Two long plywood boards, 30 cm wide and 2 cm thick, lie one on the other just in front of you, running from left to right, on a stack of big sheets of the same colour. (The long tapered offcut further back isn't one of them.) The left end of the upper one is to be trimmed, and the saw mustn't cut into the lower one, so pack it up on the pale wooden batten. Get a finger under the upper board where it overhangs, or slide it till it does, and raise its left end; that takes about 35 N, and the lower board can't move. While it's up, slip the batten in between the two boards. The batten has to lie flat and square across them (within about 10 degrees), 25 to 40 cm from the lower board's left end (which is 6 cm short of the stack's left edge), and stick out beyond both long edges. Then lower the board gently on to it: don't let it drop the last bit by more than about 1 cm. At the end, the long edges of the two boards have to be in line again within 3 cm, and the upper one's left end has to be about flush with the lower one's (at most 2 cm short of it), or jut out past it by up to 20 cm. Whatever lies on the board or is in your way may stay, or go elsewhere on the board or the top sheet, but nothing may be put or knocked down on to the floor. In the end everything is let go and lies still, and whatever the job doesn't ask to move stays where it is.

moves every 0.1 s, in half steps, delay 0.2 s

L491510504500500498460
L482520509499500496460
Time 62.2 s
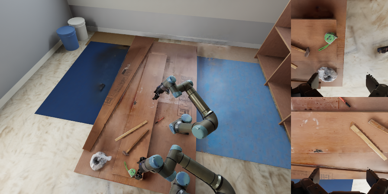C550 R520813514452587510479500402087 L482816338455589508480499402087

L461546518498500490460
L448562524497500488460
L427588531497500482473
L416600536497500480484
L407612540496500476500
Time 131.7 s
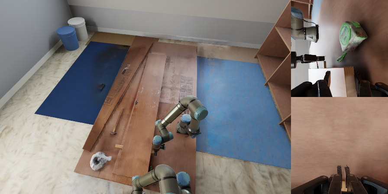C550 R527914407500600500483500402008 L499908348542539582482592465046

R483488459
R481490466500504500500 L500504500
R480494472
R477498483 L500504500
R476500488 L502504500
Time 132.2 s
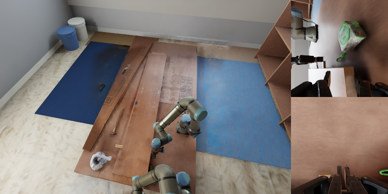C550 R523911399500600500480500402008 L499908348542539582482592465046

R478502493 L502506500
R478502493 L502506500
R487502497 L502508500
R493500498 L502508500
L497506486
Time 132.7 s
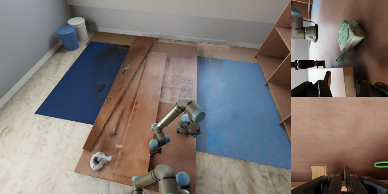C550 R518911396500600500480500402008 L499909348541539582482592465045

L490504476
L478500454
L473498443
L468474432
L468450432
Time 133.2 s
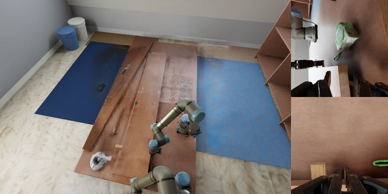C550 R517911396500600500480500402008 L496909343541539582482592465045

L469434436
L470436440
L478452456
L485466467
L494486485
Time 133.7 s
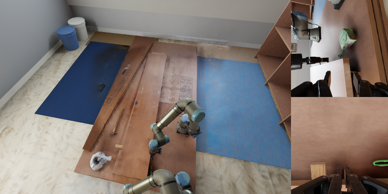C550 R517911396500600500480500402008 L489898329541539582483592465045

L498494492
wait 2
R494500501
R490500502
R488500503
R492500502
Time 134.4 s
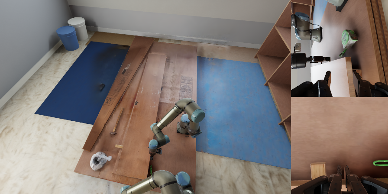C550 R517911396500600500480500402008 L488895326541539582482592465045

R492498502
R492496502
R492496502
R490494502
R488494503
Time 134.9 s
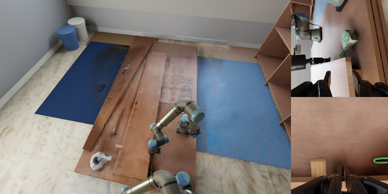C550 R516911397500600500480500402008 L488895326541539582482592465045

R486492503
R486492502
R486492502
R486494502
R485494504
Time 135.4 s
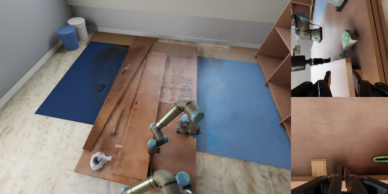C550 R515910397501600500480500402007 L488895326541539582482592465045

R485496504
R485496504
R484496502
R485496504
R485496504
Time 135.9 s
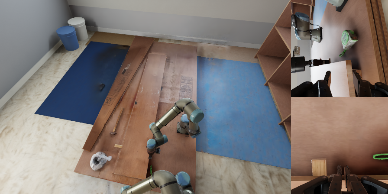C550 R513910397501600500480500402007 L488895326541539582482592465045

R485496504
R483496504
R483496504
R500500500500500500500
hold
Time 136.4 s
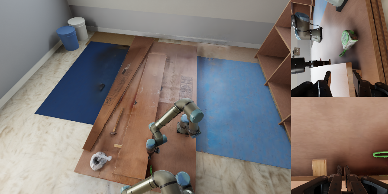C550 R512910397501600500480500402007 L488895326541539582482592465045

R518500497
R510498498
R508498498
hold
hold
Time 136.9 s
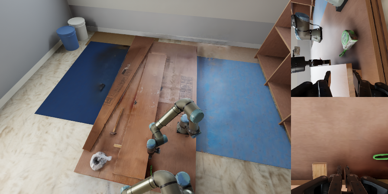C550 R514910397501600500480500402007 L488895326541539582482592465045

R494500501
R490502501
R488502501
R490502502
R490500502
R492498502
R492498502
